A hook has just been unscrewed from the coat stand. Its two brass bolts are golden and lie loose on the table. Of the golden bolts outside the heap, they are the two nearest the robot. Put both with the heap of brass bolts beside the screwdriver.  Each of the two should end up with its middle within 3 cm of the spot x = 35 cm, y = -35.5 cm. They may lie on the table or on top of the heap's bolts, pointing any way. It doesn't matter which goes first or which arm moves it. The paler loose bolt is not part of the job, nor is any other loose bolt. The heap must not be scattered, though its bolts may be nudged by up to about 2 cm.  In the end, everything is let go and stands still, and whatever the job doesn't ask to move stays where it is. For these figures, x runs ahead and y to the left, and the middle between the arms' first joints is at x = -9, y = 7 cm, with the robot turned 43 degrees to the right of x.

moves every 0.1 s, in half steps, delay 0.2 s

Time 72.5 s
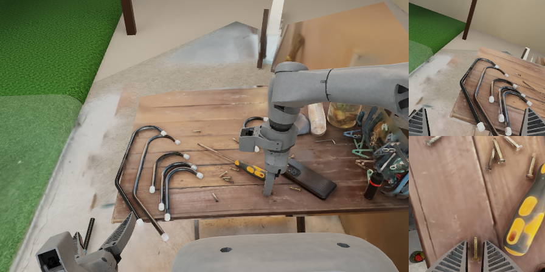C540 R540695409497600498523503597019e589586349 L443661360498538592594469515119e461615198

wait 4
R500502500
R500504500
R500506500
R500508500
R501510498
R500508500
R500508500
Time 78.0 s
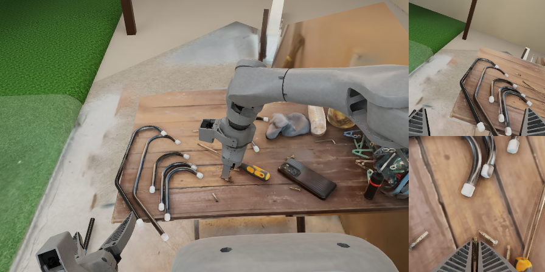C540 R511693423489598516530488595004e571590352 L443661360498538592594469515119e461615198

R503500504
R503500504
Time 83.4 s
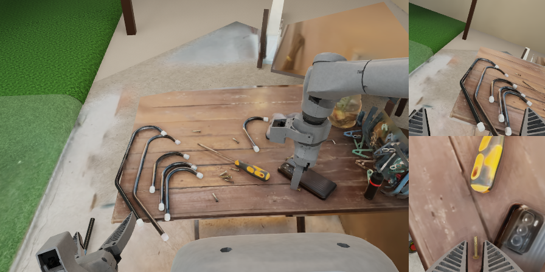C540 R560693412496600499535502594018e599581345 L443661360498538592594469515119e461615198

R496510498
R496510500500498500500
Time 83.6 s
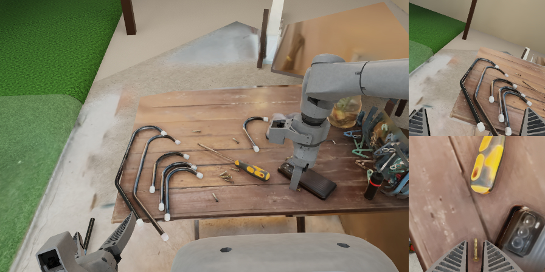C540 R560693412496600499535502594018e599582345 L443661360498538592594469515119e461615198

R496508503
R499508502
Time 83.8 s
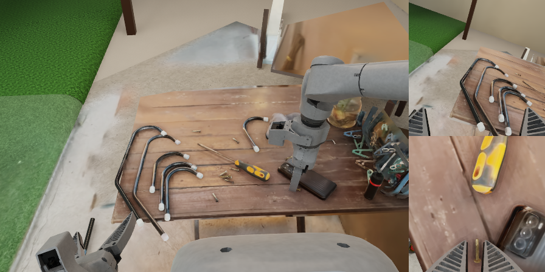C540 R560695412496600499534502594018e598582345 L443661360498538592594469515119e461615198

R500508500
R500504500
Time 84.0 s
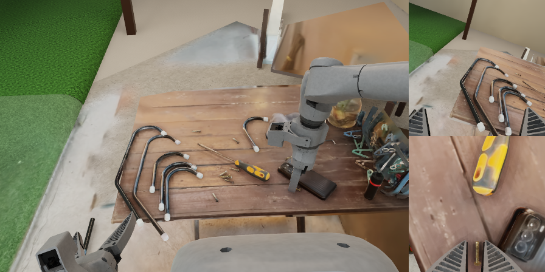C540 R559696412496600499534502594018e598583345 L443661360498538592594469515119e461615198

hold
R500500500
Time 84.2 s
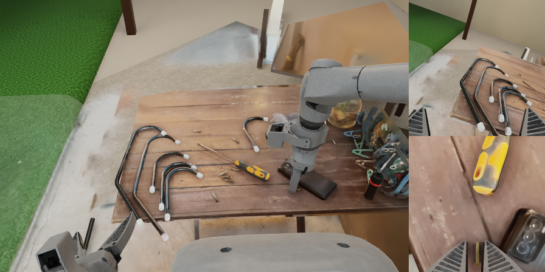C540 R559696412497600499534502594018e598583345 L443661360498538592594469515119e461615198

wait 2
R500500500500500500495
R500498500500500500495
R500498500500500500495
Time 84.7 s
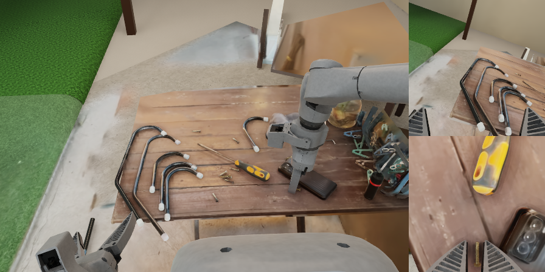C540 R559696412497600499534502594017e598583345 L443661360498538592594469515119e461615198

R500498500500500500495
R500500500500500500495
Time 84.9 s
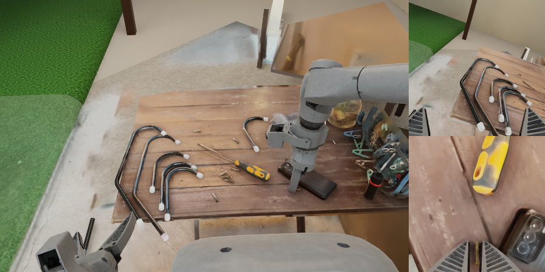C540 R559696412497600499534502594013e598583345 L443661360498538592594469515119e461615198

R500500500500500500495
R500498500500500500495
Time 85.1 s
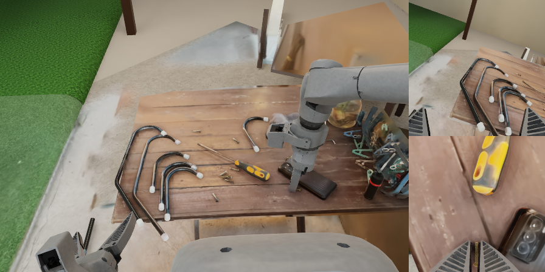C540 R560696412497600499534502594006e598583345 L443661360498538592594469515119e461615198

hold
hold
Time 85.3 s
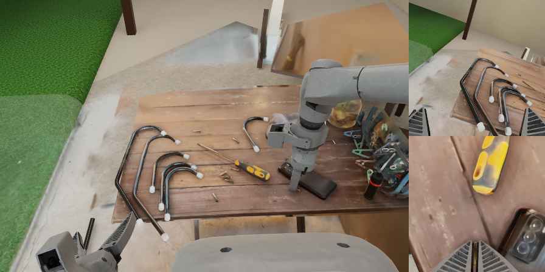C540 R560696412497600499534502594004e598583345 L443661360498538592594469515119e461615198

hold
R496490500500500500507
R492482503
R475466505504500502500
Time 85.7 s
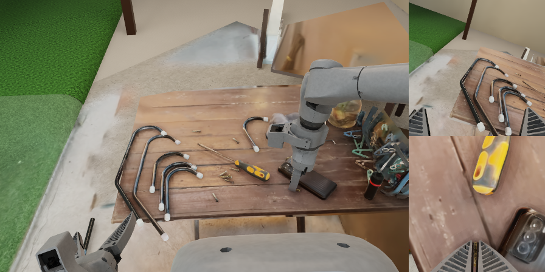C540 R560696412497600499534502594004e598583345 L443661360498538592594469515119e461615198

R460456509507500504500
R445460511506500505500
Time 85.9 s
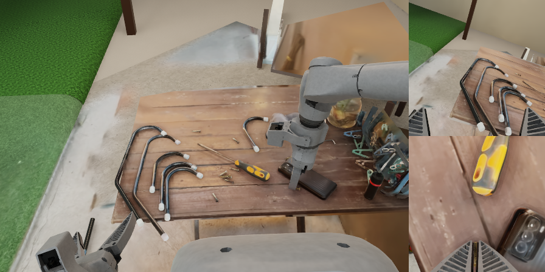C540 R558693413497600500534501594004e598581345 L443661360498538592594469515119e461615198

R437468513504500504500
R436476513505500503500
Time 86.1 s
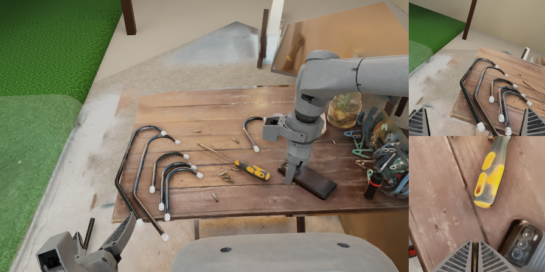C540 R553688414495600503534499594004e597580346 L443661360498538592594469515119e461615198

R435486514505502503500
R432494511504502504500
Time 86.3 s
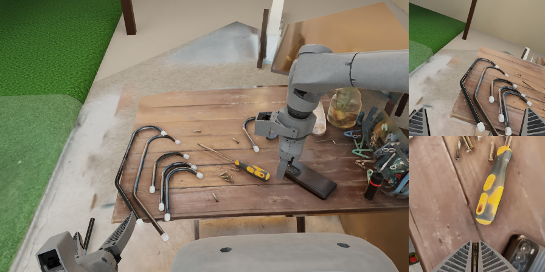C540 R546685416494600506534497594004e594579347 L443661360498538592594469515119e461615198

R428500509504500504500
R451502504
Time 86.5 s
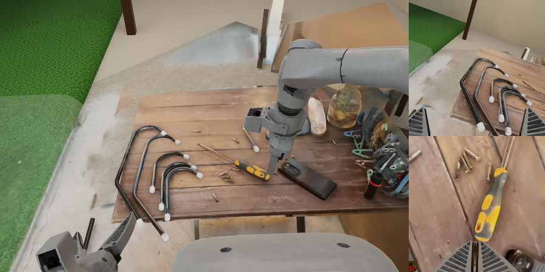C540 R541684418493599508534495594004e592580348 L443661360498538592594469515119e461615198

R451508504502500501500
R436510511504502502500
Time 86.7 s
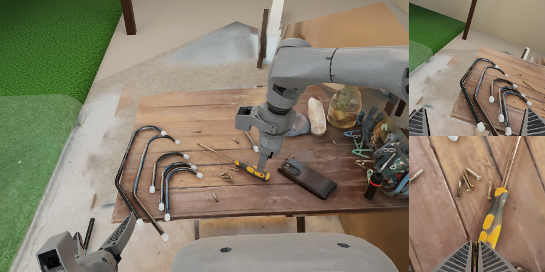C540 R534684420492599510533494594004e587581350 L443661360498538592594469515119e461615198

R427516508504500504500
R455514500
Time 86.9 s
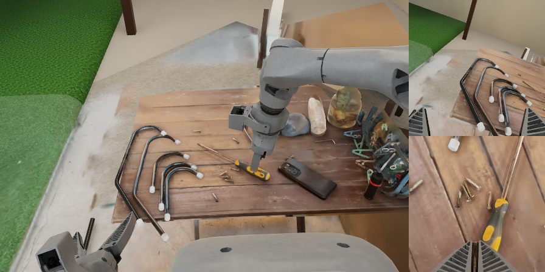C540 R530684421492599512534492594004e585582351 L443661360498538592594469515119e461615198

R462516499
R457516505501502503500
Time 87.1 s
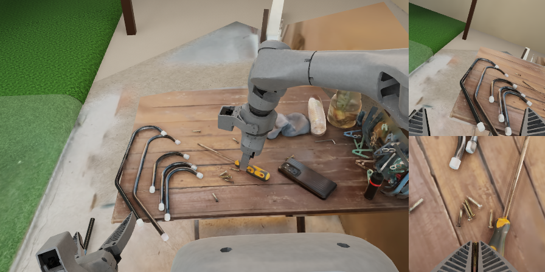C540 R524685422491599514534490594004e580584352 L443661360498538592594469515119e461615198

R454516502
R468520497501502503500
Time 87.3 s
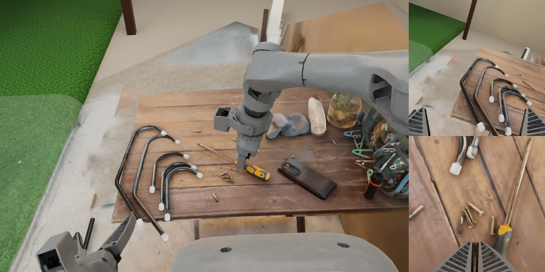C540 R520686424490598514534490594004e578585352 L443661360498538592594469515119e461615198

R471518499
R478518496e484502501
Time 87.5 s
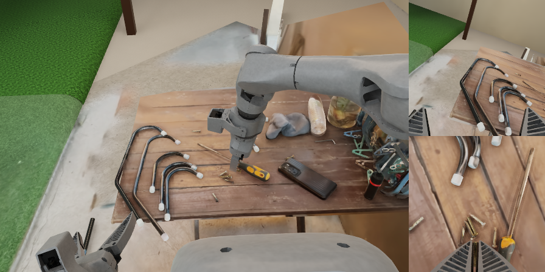C540 R516687425489598516534489593004e574587352 L443661360498538592594469515119e461615198

R484510496499500502500e490496502
R485502504
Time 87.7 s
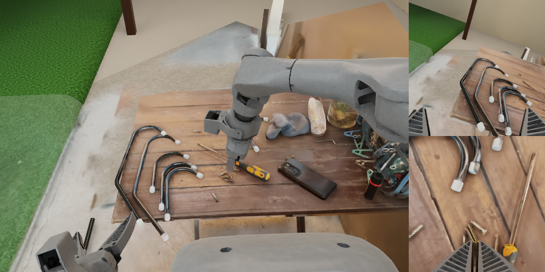C540 R514690424489598515535490593004e573587352 L443661360498538592594469515119e461615198

R486506502
R485510499
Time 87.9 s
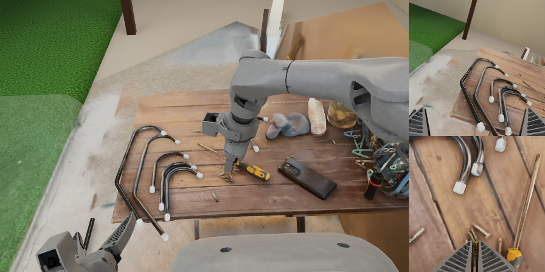C540 R513689425489598516534489593004e572587352 L443661360498538592594469515119e461615198

R488512496
R490512497
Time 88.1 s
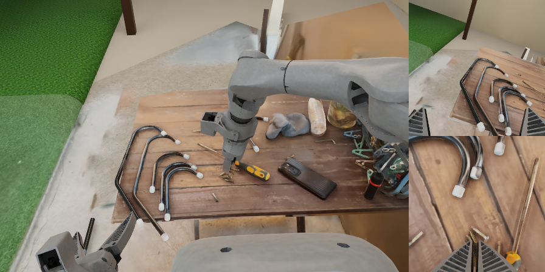C540 R512690425489598516534488593004e571588352 L443661360498538592594469515119e461615198

R492514498
R493514496
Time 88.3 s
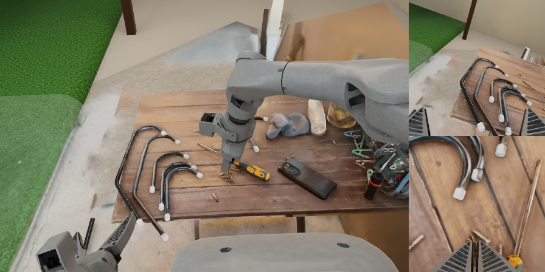C540 R511690425489598516535489593004e570588352 L443661360498538592594469515119e461615198

R496510496
R499506497e502494501
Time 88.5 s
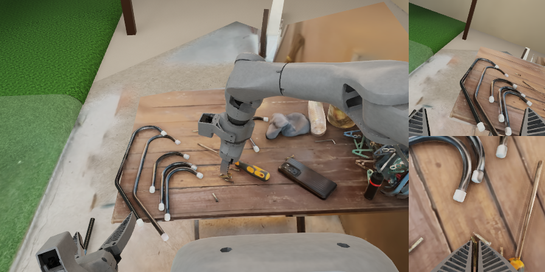C540 R510691425489598516535489593004e569589352 L443661360498538592594469515119e461615198

Re502492501
R494496504
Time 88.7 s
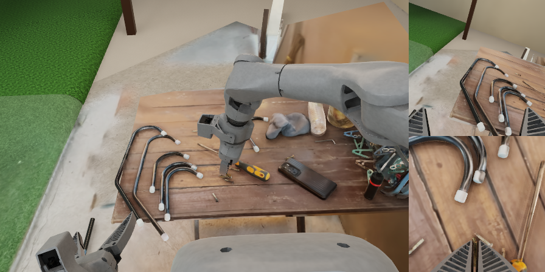C540 R511693424489598515534489593004e569589352 L443661360498538592594469515119e461615198

R495498502
hold
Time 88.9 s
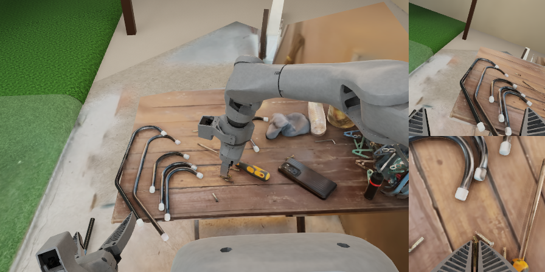C540 R510692425489598516534489593004e569588352 L443661360498538592594469515119e461615198

hold
hold
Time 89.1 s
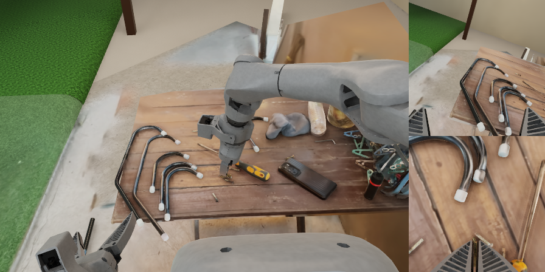C540 R510692425489598516534489593004e569588352 L443661360498538592594469515119e461615198

hold
R502498501502500501516
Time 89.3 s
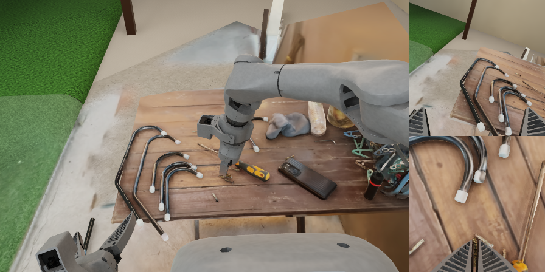C540 R510692425489598516534489593004e569588352 L443661360498538592594469515119e461615198

R502498501502500501516
R498500499500500500510
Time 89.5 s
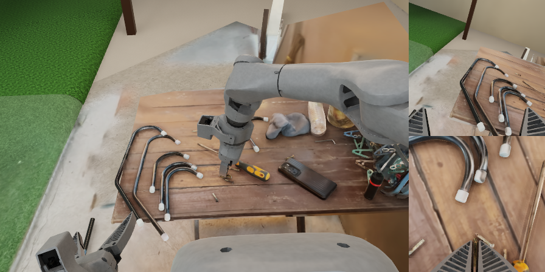C540 R510692425489598516535489593010e569588352 L443661360498538592594469515119e461615198

hold
hold
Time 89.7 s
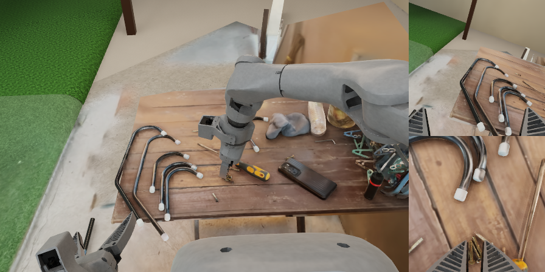C540 R510692425489598516535489593018e569588352 L443661360498538592594469515119e461615198

hold
hold
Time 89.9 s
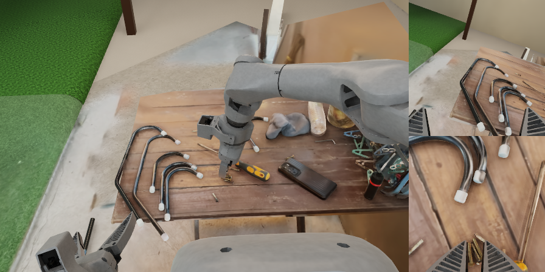C540 R510692425489598516535489593018e569588352 L443661360498538592594469515119e461615198

R502490496
R504480497
R511460496
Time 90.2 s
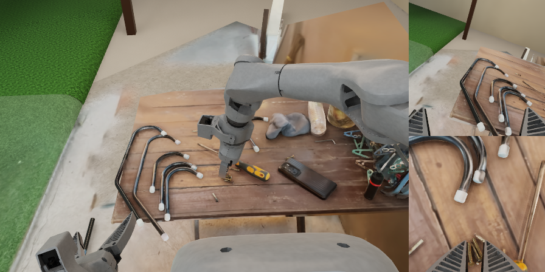C540 R510692424488598516534489593018e570588353 L443661360498538592594469515119e461615198

R515444492
R529432487
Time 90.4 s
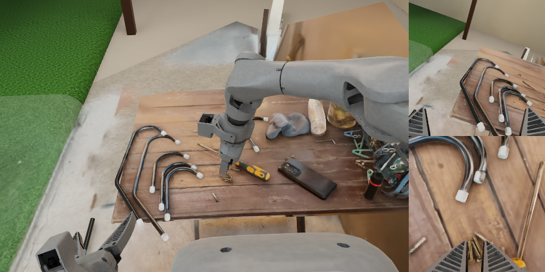C540 R510688424488598516534489593018e571585353 L443661360498538592594469515119e461615198

R538426483
R537436485
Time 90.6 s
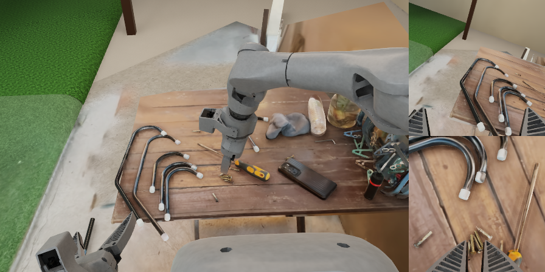C540 R512684422488598516534489593018e574582353 L443661360498538592594469515119e461615198

R531446491
R520468496
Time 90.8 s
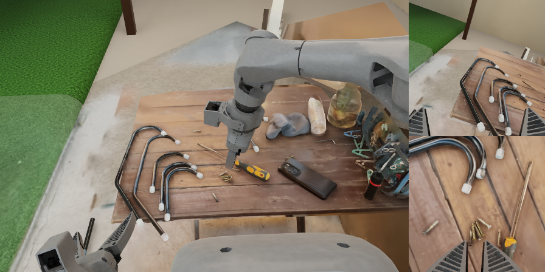C540 R516675420488598516534489593018e579577352 L443661360498538592594469515119e461615198

R508482497e508468497
R503494495e503476499
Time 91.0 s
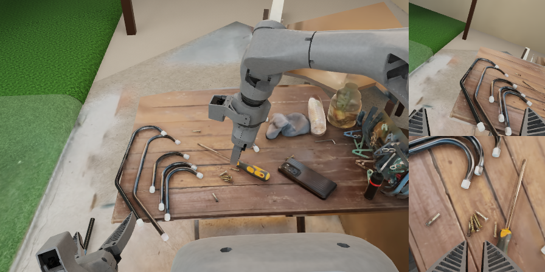C540 R518672420489598517535488593018e581574352 L443661360498538592594469515119e461615198

R498490508
R498498504
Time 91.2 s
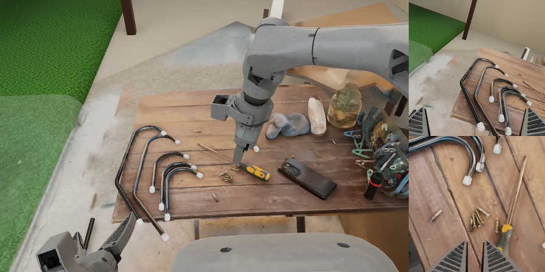C540 R519671419488598516535489593018e582572351 L443661360498538592594469515119e461615198

hold
hold
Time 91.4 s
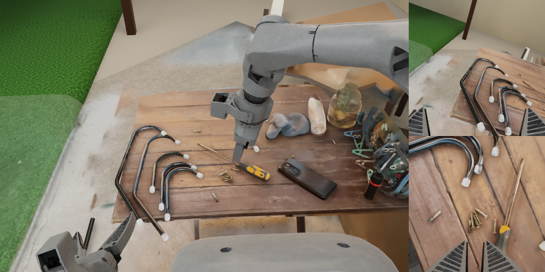C540 R518671419488598516535489593018e582572351 L443661360498538592594469515119e461615198

hold
hold
hold
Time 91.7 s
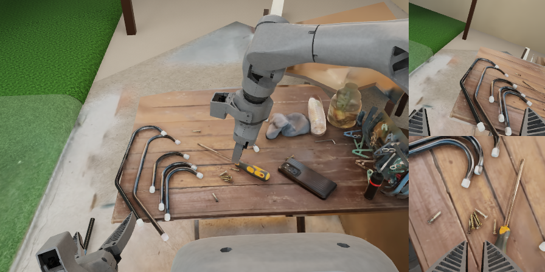C540 R518671419488598516535489593018e582572351 L443661360498538592594469515119e461615198

hold
hold
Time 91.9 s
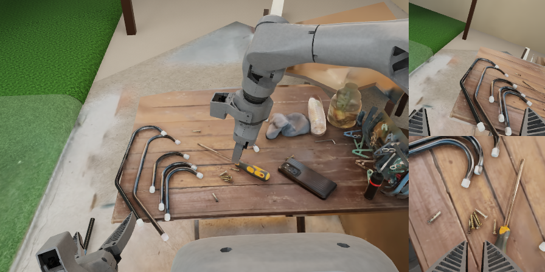C540 R518671419488598516535489593018e582572351 L443661360498538592594469515119e461615198

hold
hold
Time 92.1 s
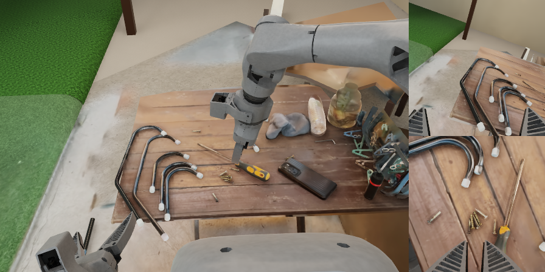C540 R518671419488598516535489593018e582572351 L443661360498538592594469515119e461615198

hold
hold
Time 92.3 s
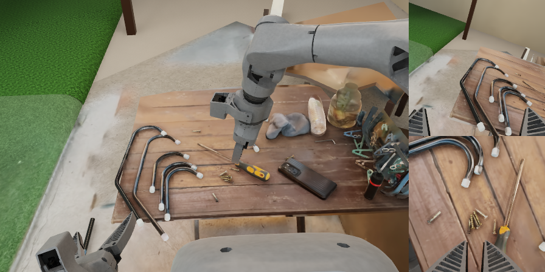C540 R518671419488598516535489593018e582572351 L443661360498538592594469515119e461615198

hold
hold
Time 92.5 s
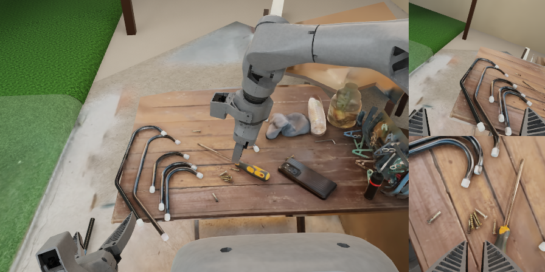C540 R518671419488598516535489593018e582572351 L443661360498538592594469515119e461615198

hold
hold
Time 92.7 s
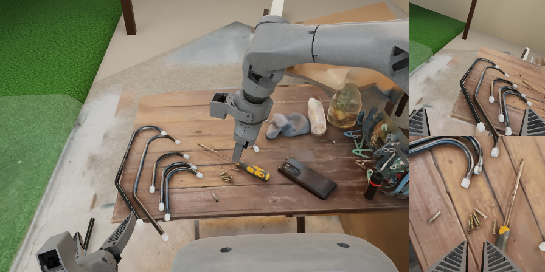C540 R519671419488598516535489593018e582572351 L443661360498538592594469515119e461615198

done
